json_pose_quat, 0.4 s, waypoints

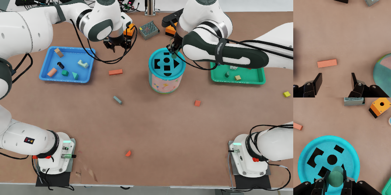R 434 -118 294, 17 12 -98, 53 -85 -1, 30. L 491 173 216, 9 1 -100, 0 -100 -1, 62. Camera -98 3 1024, 36 2 -93, 1 -100 -2
{"right": {"position": [0.434, -0.118, 0.294], "rotation": [0.034, -0.957, -0.271, -0.098], "gripper": 0.030}, "left": {"position": [0.491, 0.173, 0.216], "rotation": [0.005, -0.999, 0.002, -0.044], "gripper": 0.062}}

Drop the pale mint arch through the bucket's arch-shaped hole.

{"right": {"position": [0.442, -0.089, 0.267], "rotation": [0.027, -0.956, -0.274, -0.104], "gripper": 0.000}, "left": {"position": [0.493, 0.253, 0.195], "rotation": [0.006, -0.986, -0.162, -0.047], "gripper": 0.061}}
